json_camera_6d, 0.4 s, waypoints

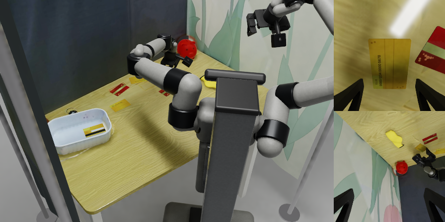R 331 -278 1189, -11 32 94, -98 13 -15, 89. L 17 -188 1689, 1 74 67, -36 63 -69, 66. Base. Camera 1031, 0 -74 -67
{"right": {"position": [0.331, -0.278, 1.189], "rotation": [0.169, 0.940, -0.297, -0.980, 0.127, -0.153], "gripper": 0.089}, "left": {"position": [0.017, -0.188, 1.689], "rotation": [0.934, 0.236, -0.267, -0.357, 0.630, -0.690], "gripper": 0.066}, "base": [0.000, 0.000, 0.000]}

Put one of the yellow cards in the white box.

{"right": {"position": [0.331, -0.278, 1.189], "rotation": [0.168, 0.939, -0.299, -0.980, 0.126, -0.155], "gripper": 0.089}, "left": {"position": [0.014, -0.168, 1.710], "rotation": [0.936, 0.240, -0.258, -0.353, 0.632, -0.691], "gripper": 0.066}, "base": [0.000, 0.000, 0.000]}
